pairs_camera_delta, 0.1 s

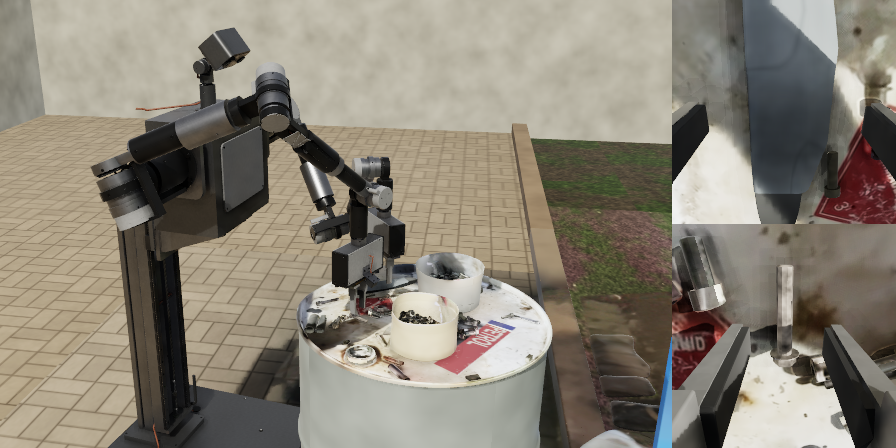R 53 198 1839, 0 94 34, -60 28 -75, 30. L 123 131 2005, 0 94 34, 40 31 -86, 63. Camera 856, 0 -94 -34

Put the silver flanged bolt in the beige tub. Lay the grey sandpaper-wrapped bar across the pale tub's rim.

R: position x=+0 y=+18 z=+4 rotation rx=+0.3 ry=-0.1 rz=-0.2 grip=+1 | L: position x=+1 y=+19 z=+8 rotation rx=+0.4 ry=+0.3 rz=+0.3 grip=-2
